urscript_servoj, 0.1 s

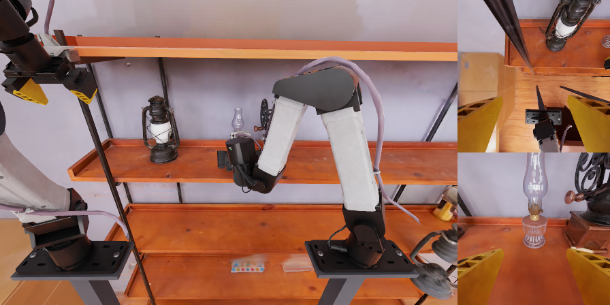R joints 54 116 35 65 53 11, 342 -60 74, 99 0 -17, 1 -100 3, 94. L joints 22 64 90 -91 10 18, 197 362 299, 45 2 -89, 4 -100 0, 94. Camera -265 -11 412, 88 -2 -48, -1 -100 1
servoj([0.9503, 2.0252, 0.6169, 1.1336, 0.9292, 0.1891]) # right
rq_move(0) # right
servoj([0.3921, 1.1201, 1.5713, -1.5854, 0.1659, 0.3206]) # left
rq_move(0) # left

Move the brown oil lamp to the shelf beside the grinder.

servoj([0.9369, 2.0758, 0.6742, 1.1583, 0.9273, 0.1770]) # right
